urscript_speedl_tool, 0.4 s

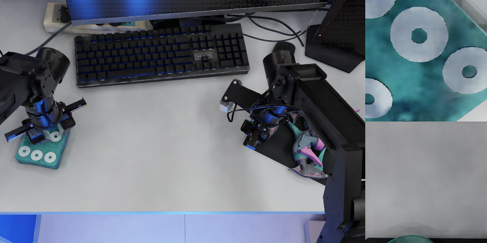R 219 830 396, -18 98 9, 46 0 89, 31. L -223 826 359, -2 100 -1, 85 2 53, 24. Camera 870, 6 90 44, 100 -7 0

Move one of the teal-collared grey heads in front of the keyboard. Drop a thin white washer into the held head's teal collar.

speedl(in_tool([0.140, -0.109, -0.119, -0.96, 0.23, -0.10]), a=5) # right
rq_move(204) # right
speedl(in_tool([-0.046, 0.041, -0.108, -0.01, 0.00, 0.22]), a=5) # left
rq_move(200) # left
